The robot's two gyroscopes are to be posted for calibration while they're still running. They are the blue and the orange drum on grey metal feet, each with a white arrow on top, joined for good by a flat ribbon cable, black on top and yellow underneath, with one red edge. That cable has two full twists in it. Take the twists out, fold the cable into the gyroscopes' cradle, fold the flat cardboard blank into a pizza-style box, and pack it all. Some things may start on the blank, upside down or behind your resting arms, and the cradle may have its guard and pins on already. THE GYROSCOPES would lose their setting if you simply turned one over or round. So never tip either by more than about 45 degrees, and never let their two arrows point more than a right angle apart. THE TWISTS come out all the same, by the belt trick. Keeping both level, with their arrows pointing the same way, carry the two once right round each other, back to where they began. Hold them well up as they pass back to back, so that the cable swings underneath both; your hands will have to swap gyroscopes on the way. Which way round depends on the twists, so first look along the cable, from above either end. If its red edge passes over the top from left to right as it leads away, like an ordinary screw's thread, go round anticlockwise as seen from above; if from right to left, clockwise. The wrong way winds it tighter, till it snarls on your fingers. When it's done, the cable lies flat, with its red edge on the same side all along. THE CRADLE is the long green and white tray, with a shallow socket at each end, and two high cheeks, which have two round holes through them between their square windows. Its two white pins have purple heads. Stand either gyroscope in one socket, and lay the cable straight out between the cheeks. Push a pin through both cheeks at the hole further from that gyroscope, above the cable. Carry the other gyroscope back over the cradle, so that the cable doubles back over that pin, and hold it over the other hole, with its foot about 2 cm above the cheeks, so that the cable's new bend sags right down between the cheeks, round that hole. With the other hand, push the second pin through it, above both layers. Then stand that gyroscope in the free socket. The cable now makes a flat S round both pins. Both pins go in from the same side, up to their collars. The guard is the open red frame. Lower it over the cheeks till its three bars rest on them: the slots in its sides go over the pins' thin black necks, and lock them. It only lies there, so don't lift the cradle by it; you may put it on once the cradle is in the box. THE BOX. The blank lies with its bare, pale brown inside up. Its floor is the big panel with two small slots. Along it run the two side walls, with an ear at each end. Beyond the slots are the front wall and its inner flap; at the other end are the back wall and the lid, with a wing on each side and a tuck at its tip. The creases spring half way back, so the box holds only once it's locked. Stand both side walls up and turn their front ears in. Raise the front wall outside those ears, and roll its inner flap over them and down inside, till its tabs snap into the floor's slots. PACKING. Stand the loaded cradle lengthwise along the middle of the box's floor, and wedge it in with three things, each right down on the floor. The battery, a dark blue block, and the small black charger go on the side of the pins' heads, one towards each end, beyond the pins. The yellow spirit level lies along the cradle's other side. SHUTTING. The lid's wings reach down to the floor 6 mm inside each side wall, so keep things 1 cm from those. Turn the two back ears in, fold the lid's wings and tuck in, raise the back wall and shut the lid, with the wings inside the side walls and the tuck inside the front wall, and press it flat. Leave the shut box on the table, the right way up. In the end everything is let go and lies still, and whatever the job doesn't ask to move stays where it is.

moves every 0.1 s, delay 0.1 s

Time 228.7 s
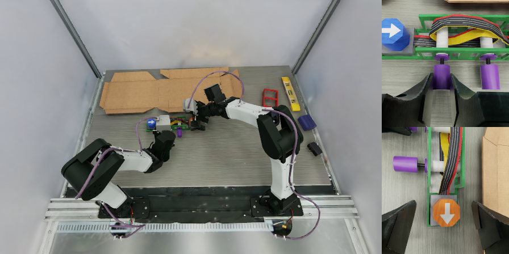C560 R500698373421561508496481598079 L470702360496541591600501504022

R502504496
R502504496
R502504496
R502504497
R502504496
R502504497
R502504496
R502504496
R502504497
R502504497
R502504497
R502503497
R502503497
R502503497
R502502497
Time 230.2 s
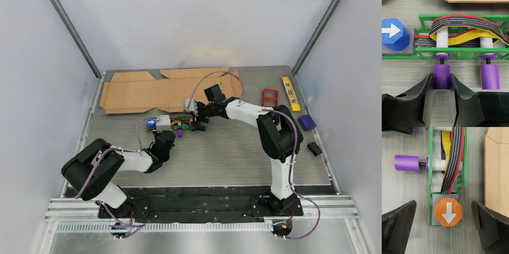C560 R500699373421561508496482598079 L470702360496541591600501504022

R502502498
R502502497
R502502497
R501502498
R501502498
R501502498
R502502498
R501502498
R501502498
R501502498
R501502498
R501502498 L500500502
R501502498 L500499502
R501502498 L500499503
R501502498 L500499503
R501502498 L500499503
R501502498 L500499503
R501501499 L500499503
R501501499 L500499503
L500499503
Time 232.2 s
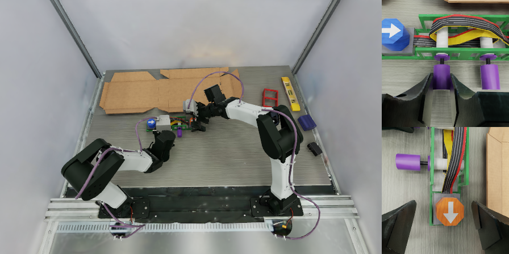C560 R500699372422562507496483599079 L470702360496541591600501504022

L500499502
L500499502
hold
hold
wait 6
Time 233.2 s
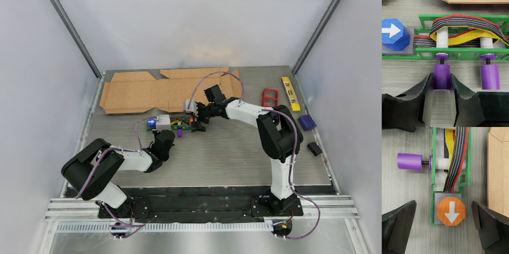C560 R500700372422562507496484599079 L470702361497542591600501503022

hold
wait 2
R503485500 L501500500500500500515
R507471500 L501500500500500500515
R509458501 L500500500500500500514
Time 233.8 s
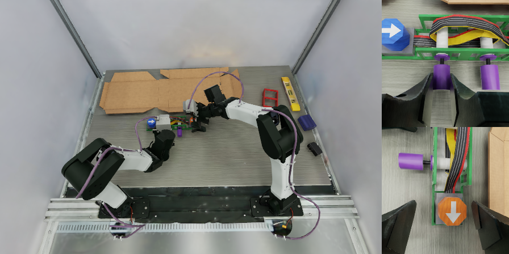C560 R501701371423563505495486599079 L470702362497541591600500503034

R515447508508502499500 L499502489
R520440515514503497500 L497505479
R530449522520505493491 L496506471
R537462528524507489491 L494507464
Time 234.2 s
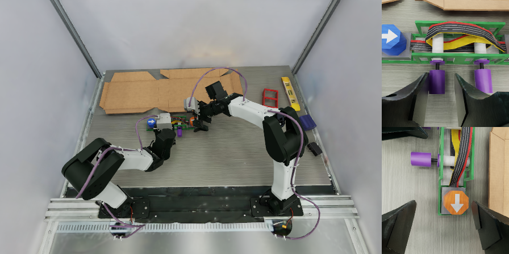C560 R506690371426566510496481598073 L472699360499539592600498502035

R542476531525508486488 L498510467497498502512
R546484531526509483494 L502513475497497503512
R548488531526509482490 L505516483496496504521
R547485534528509482494 L507516489497496504513
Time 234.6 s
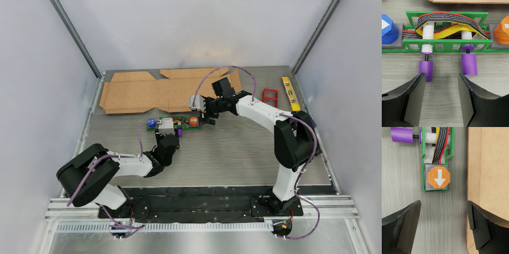C560 R515689375435573523498468595063 L476699355501539592600497500050

R546482536529509483490 L504513496497496504511
R543480537529509485494 L499509499498496504500
R535478533525507489500 L492507498498496504500
R529481530521506492500 L490507497498496504500
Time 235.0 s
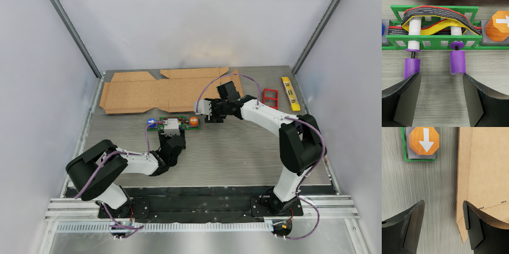C560 R527691380450576540496452587054 L481700356501540592600496500061

R524483527518504495500 L488509495498496505500
R521485525516504496500 L489509495498496505500
R519485522514503497500 L489509494498496505500
R515483522514503498500 L489509495498496505500
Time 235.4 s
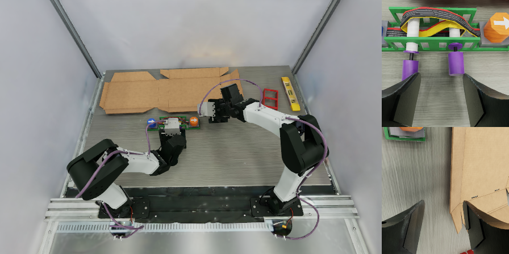C560 R531693383453576545496447585054 L481701357501540592600497500061

R514484520513503498500 L489508495498496504500
R514485519512503498500 L488508495498496504500
R512484517511503498500 L488508495498496505500
R511483516510503499500 L488508496498496505500
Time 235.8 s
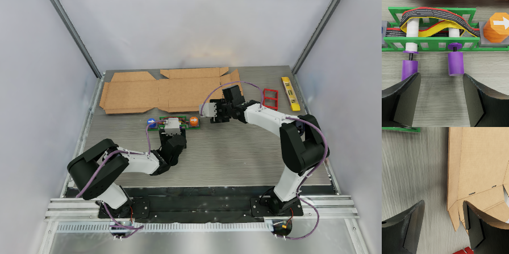C560 R533694384454575548495444583054 L481701357501540592600497500061

R509482515509503499500 L488508497498496505500
R508482514509502499500 L488508499498496504500
R508483514508502499500 L488509500498496504500
R508482513508502499500 L487509499498497504500
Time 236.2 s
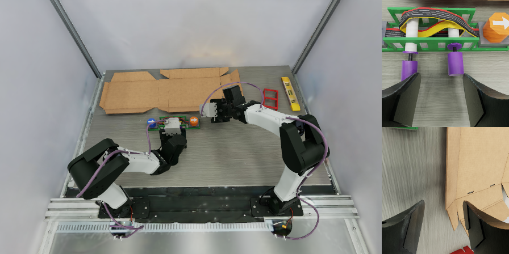C560 R533694385455574549495443582054 L481701357501540592600497500061

R508483513508503500500 L487508498498497504500
R508483513508503500500 L487508497498497504500
R508483513508503500500 L488508496498497504500
R508483513508503500500 L488508496498497505500
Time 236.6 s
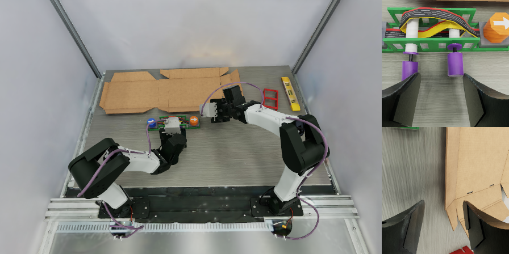C560 R533694385454574549495443582054 L481701358501540592600496501061

R508483512507503500500 L488508496498497505500
R508483512507503499500 L488508496498497504500
R508483512507503499500 L488508496498497504500
R508483512507503499500 L488508496498497505500
R508483512507503499500 L488508496498497505500
R508483512507503500500 L488508496498497505500
R507483511507502500500 L488508496498497505500
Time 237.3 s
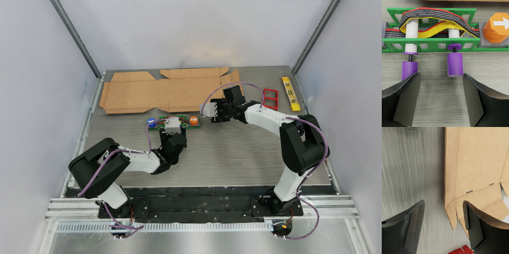C560 R534694386456574550495442581054 L481701358501540592600496501061

R504484510506501500500 L487508496498497504500
R501485508506501501500 L488508496498497504500
R500486507505500501500 L488508496498497504500
R500486507505500501500 L488507496498497504500
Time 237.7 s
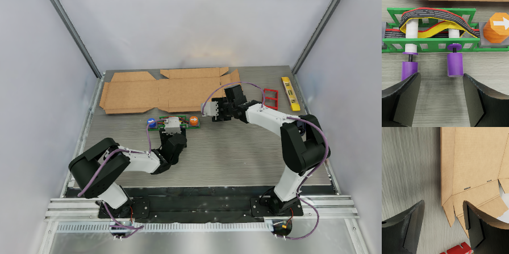C560 R535693386456573552496441580054 L481701358501540592600496501061

R500487506505500501500 L488507496498497504500
R500487506505500501500 L488508496498497504500
R500487506505501501500 L488508496498497504500
R500487506504501501500 L488508496498497504500
R500487505504501501500 L488508496498497504500
R500487505504500501500 L488508496498497505500
R500487505504500501500 L488507496498497504500
R500488505504500501500 L488507496498497504500
R500487505504500501500 L488507496498497504500
R500487505504500501500 L491502494498497504500
R500487505504500501500 L493497493498497504500
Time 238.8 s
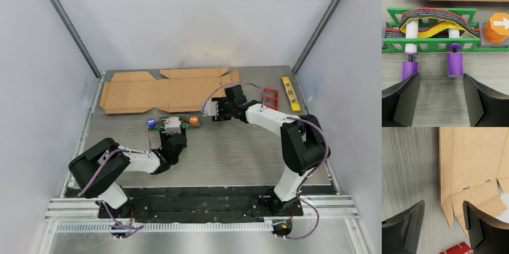C560 R535693387456573552496440580054 L481701358501540592600496501061

R500487505504500501500 L495492492498497505500
R500488505504500501500 L498487490499498505500
R500489505504500501500 L497485491499499504500
R500491505503501501500 L496484493500499503500
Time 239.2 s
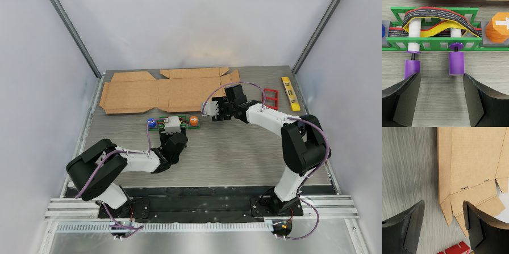C560 R535691387456572553496439579054 L479700356496542590600501504061

R500494504 L496484497501502500493
R500495504 L495485501501504498493
R500495504 L491488503501505497489
R500495504 L488493503500507498494
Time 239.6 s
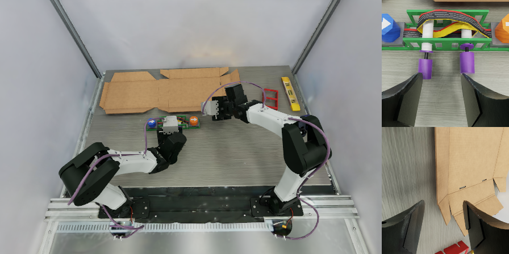C560 R535691387456572554496439579054 L475696357493542591600502506054

R500495504 L490498500499509498490
R500495504 L496498499500511497494
R500495503 L502495500501511496500
R500495503 L507495502502510495500
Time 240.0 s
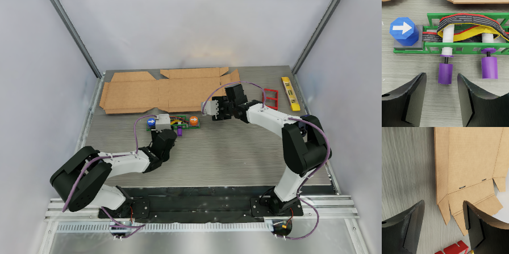C560 R535691387456572554496438579054 L467698357493544589600505505044

R500496502 L509495503502510495500
R500496502 L510496503502509495500
R500496502 L511498504502508496500
R500496502 L513499505502508496500
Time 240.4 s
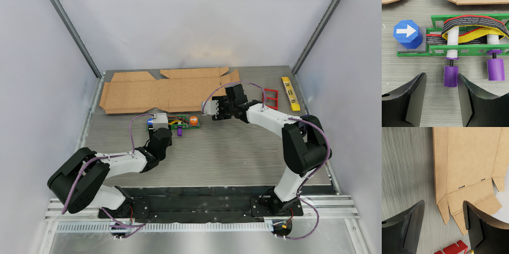C560 R535690388456572554496438579054 L466698359495545589600504503044

R500497502 L514500505502507496500
R500496502 L514501503502507496500
R500497502 L514498501502507496500
R499497502 L514496501502507496500
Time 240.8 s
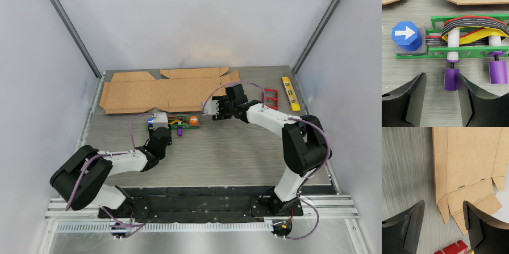C560 R536690388456572554496438578054 L466699360496545589600504502044

R499497502 L513496500502506496500
R499497501 L513496500502506496500
R499497501 L513496500502506496500
R499497501 L513496500502506496500
R499497501 L513496500502506496500
R499497501 L513496500502506496500
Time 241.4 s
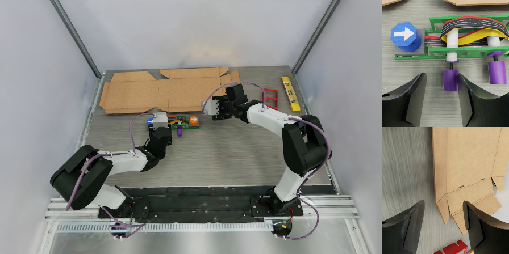C560 R536690388456571555497438578054 L466699360497544590600504502044

R499497501 L512497499502505496500
R499498501 L508498499501504497500
R499498501 L505499498
R499498501 L503500498
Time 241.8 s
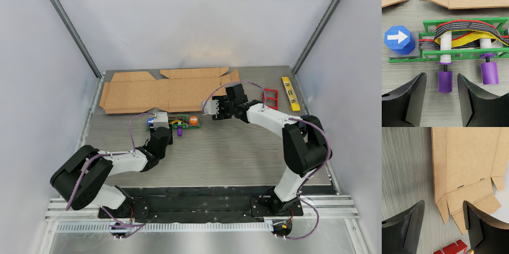C560 R536690388456571555497438578054 L468698361501543590600501499044

R499498501 L502500498
R499498501 L502499498
R499498501 L501500498
R499498501 L501500498
L501500498
L501499498
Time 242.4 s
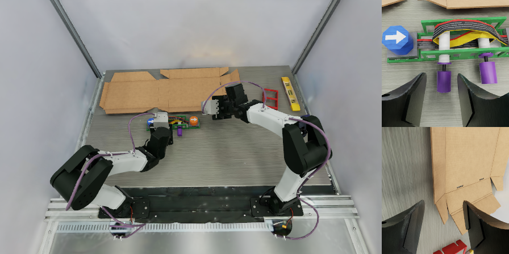C560 R535690388456571555497437578054 L469698361501543590600501498044

L501499498
hold
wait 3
L501498499
L501498500
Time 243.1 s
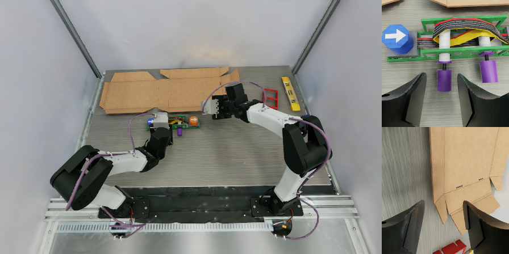C560 R535689388456571555497437578054 L469698360502543590600500498044

hold
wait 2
L502503500
L502507500
L503510499
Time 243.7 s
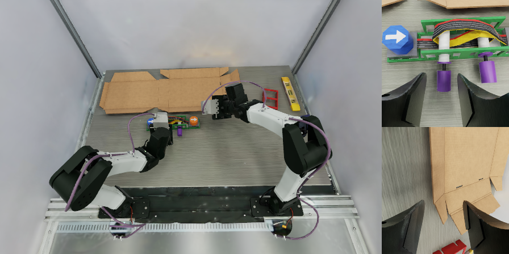C560 R535689388456571555497437578054 L469698360502543590600500498044

L503513499
L502515499
L502513500
L501512501
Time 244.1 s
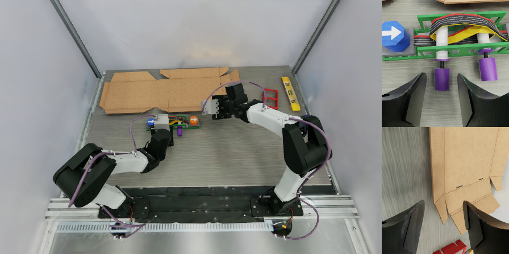C560 R535689388456571555497437578054 L469701360503543590600500497044

L501511501
L500511501
L500511501
L501508501
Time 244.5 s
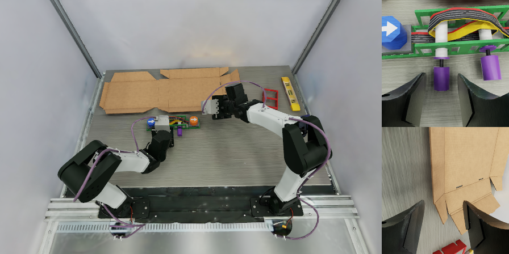C560 R535689388456571555497437578054 L470703360503543590600500497044

L500506501
L500504501
L500504500
L499505500
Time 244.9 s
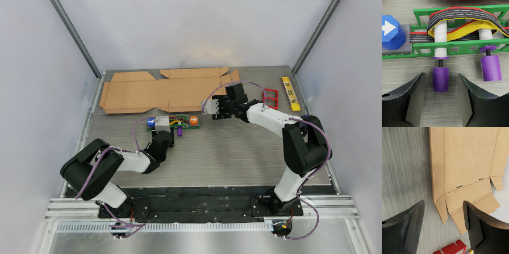C560 R535689388456571555497437578054 L470704360503543590600500497044

L499506500
L499506500
L499506499
L499506499
L499506499
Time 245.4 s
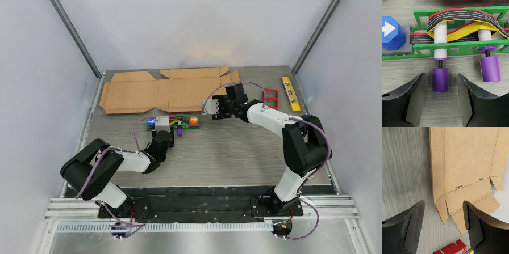C560 R535689388456571555497437578054 L470704360503542591600500497044

L499506499
L499506499
L499506499
L499505499
L499503500
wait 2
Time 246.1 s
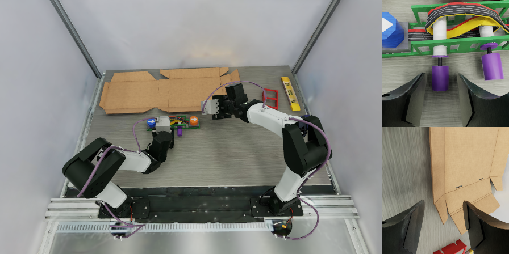C560 R535689388456571555497437578054 L470705360503544590600500496044

hold
L499500501500500500495
L499500501500500500495
L499500501501500500495
L499500501501500500495
L499500501500500500495
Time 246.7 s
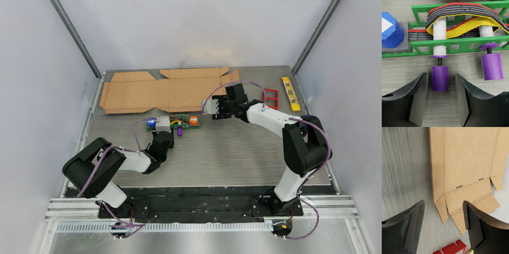C560 R535689388456571555497437578054 L470705360503543590600500496038

L499500501500500500495
L499499501500500501495
L499499501500500501495
L499499501500500500495
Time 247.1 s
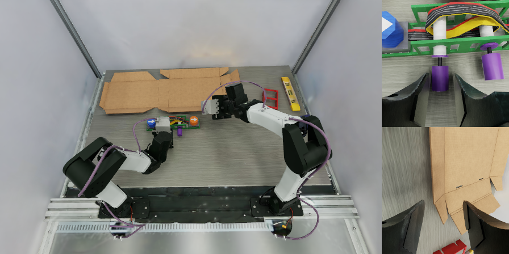C560 R535689388456571555497437578054 L470705360503543590600500496031

L499499501500500500495
L499499501500500500495
L499499500500500501495
L499499501500500501495
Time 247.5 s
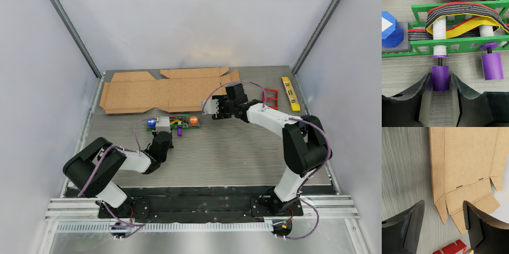C560 R535689388456571555497437578054 L470705360503543590600500496025

L499499501500500500495
L499499501500500500495
L499499501500500501495
L499499501500500500495
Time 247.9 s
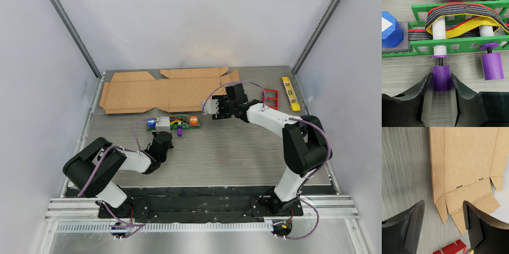C560 R535689388456571555497437578054 L470705360503543590600500496023

L499499501500500500508
hold
hold
hold
